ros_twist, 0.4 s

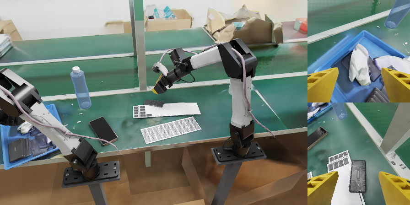R 385 -18 109, 25 72 -65, 90 -41 -12, 73. L 281 617 107, 68 -36 -64, -45 -89 2, 77. Camera -497 141 754, 76 -12 -64, -16 -99 0

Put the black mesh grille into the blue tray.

right_twist: {linear: {x: 0.002, y: 0.002, z: -0.033}, angular: {x: 0.01, y: 0.00, z: 0.00}}
right_gripper: {position: 0.074}
left_twist: {linear: {x: 0.000, y: 0.000, z: 0.000}, angular: {x: 0.00, y: 0.00, z: 0.00}}
left_gripper: {position: 0.077}
